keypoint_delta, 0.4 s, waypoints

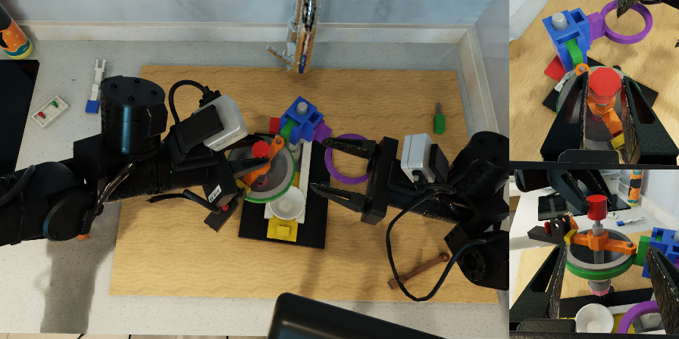R 93 490 191, -96 -2 28, 28 4 96, 60. L 2 479 206, 82 45 34, 37 3 -93, 22. Camera 706, 0 93 36, 100 0 0

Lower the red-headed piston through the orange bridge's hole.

R500500500499500496501500504 L501513501494501513504502487
